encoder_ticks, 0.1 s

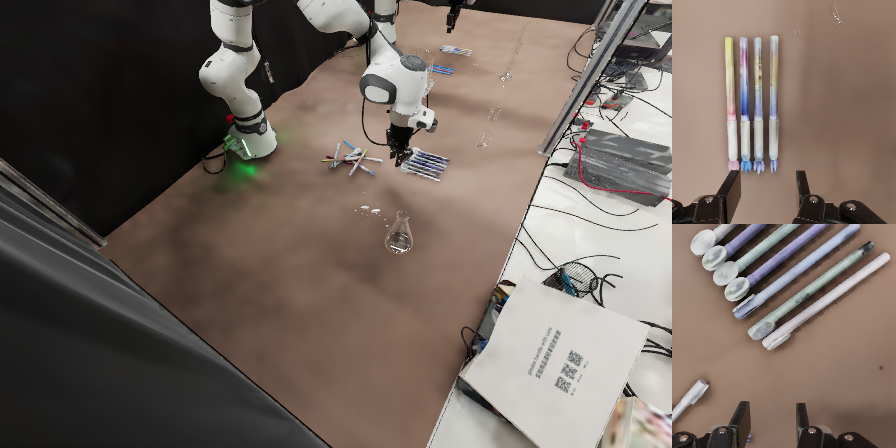R joints 12 23 1 -120 3 139 -48, 549 -385 86, -8 2 -100, 84 -53 -8, 36. L joints 1 -13 7 -164 4 151 2, 354 580 118, 0 0 -100, 4 -100 0, 44. Camera 886 -1148 840, -38 45 -81, 82 56 -8
2187,2310,2064,687,2087,3634,1500,36,2063,1900,2127,185,2099,3768,2071,44

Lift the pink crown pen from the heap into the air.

2141,2133,2100,408,2062,3767,1214,36,2063,1900,2127,185,2099,3768,2071,44
